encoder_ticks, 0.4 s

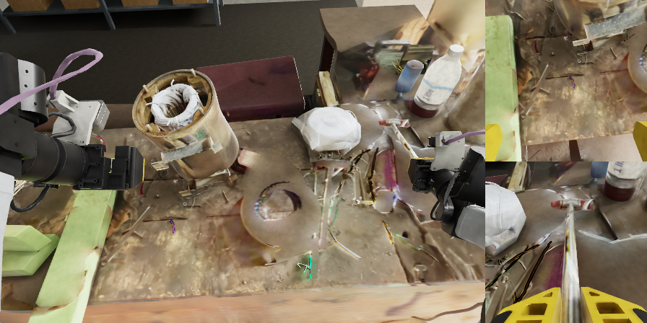R joints -23 97 45 22 -19 -11, 435 -357 119, 89 -2 -46, -2 -100 0, 13. L joints 12 76 99 -84 7 10, 273 267 317, 48 -3 -87, -1 -100 3, 94. Camera -3 4 706, 60 8 -80, 4 -100 -6
1787,3147,2561,2298,1827,1926,13,2181,2916,3169,1093,2129,2163,94

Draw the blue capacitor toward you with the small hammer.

1833,3300,2670,2370,1890,1976,0,2181,2916,3169,1093,2129,2163,94
